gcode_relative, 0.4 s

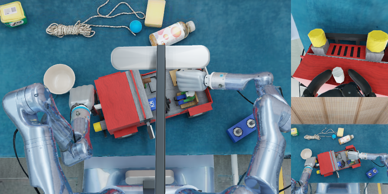R 449 -143 74, 21 -16 -96, -18 96 -20, 6, tips -26 101 103, -49 107 128, -53 87 95, -55 85 65, -70 83 53. L 323 185 120, -10 -56 -82, 96 15 -22, 27, tips 21 100 115, 44 118 138, 38 76 82, 48 75 63, 62 70 51. Camera 49 14 1346, 25 0 -97, 0 -100 0

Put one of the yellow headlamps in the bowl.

T1 G91 G1 X0.0 Y0.0 Z0.0 A0.0 B0.0 C0.0 S0.0
T2 G91 G1 X2.1 Y34.8 Z-10.1 A0.7 B-1.5 C0.6 S35.3
